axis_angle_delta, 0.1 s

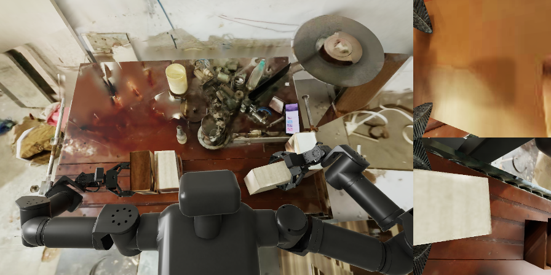R 207 -273 150, -13 57 -81, 98 21 0, 93. L 240 300 48, 9 -92 -39, -100 -10 1, 95. Camera -10 -4 1156, 38 0 -93, -4 -100 -1

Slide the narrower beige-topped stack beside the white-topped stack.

right position: -0.2 0.4 -0.5; rotation: -0.26 0.31 0.91 0.2; gripper: 5.4
left position: 0.1 -1.3 0.3; rotation: -0.84 -0.55 -0.05 1.0
